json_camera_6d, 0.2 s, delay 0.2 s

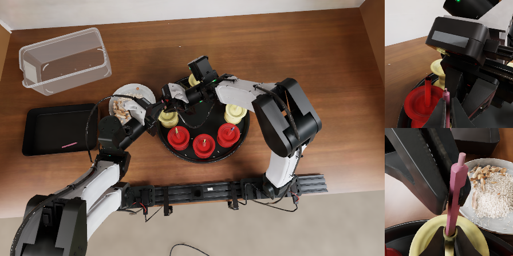R -87 -65 755, -86 37 36, -27 -91 31, 9. L -102 -74 700, 66 -67 34, 75 60 -27, 3. Camera 812, -1 -29 -96
{"right": {"position": [-0.087, -0.065, 0.755], "rotation": [-0.440, -0.167, -0.882, -0.266, -0.914, 0.306], "gripper": 0.009}, "left": {"position": [-0.102, -0.074, 0.700], "rotation": [0.026, -0.438, -0.898, 0.751, 0.602, -0.272], "gripper": 0.003}}

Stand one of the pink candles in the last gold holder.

{"right": {"position": [-0.087, -0.066, 0.755], "rotation": [-0.442, -0.166, -0.881, -0.264, -0.915, 0.305], "gripper": 0.005}, "left": {"position": [-0.098, -0.072, 0.704], "rotation": [0.088, -0.401, -0.912, 0.742, 0.637, -0.209], "gripper": 0.000}}
